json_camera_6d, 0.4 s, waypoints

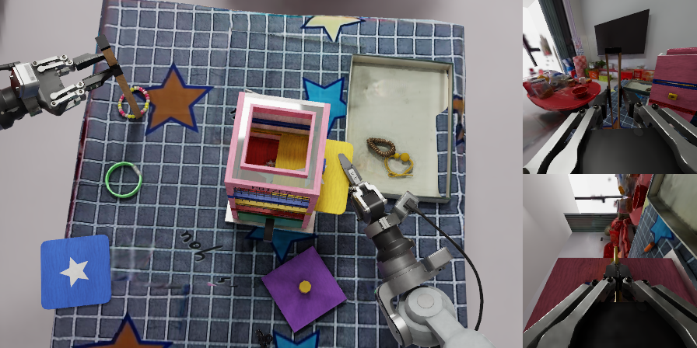R 140 -26 1053, -46 -86 24, 0 27 96, 4. L -251 -180 993, 88 -42 23, 47 85 -23, 26. Camera 1155, 0 -27 -96
{"right": {"position": [0.140, -0.026, 1.053], "rotation": [0.887, -0.444, 0.125, -0.002, 0.267, 0.964], "gripper": 0.004}, "left": {"position": [-0.251, -0.180, 0.993], "rotation": [0.100, -0.310, -0.946, 0.467, 0.854, -0.230], "gripper": 0.026}}

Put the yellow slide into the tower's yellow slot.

{"right": {"position": [0.127, -0.027, 1.053], "rotation": [0.886, -0.445, 0.128, -0.005, 0.266, 0.964], "gripper": 0.000}, "left": {"position": [-0.251, -0.180, 0.993], "rotation": [0.100, -0.308, -0.946, 0.468, 0.854, -0.228], "gripper": 0.000}}
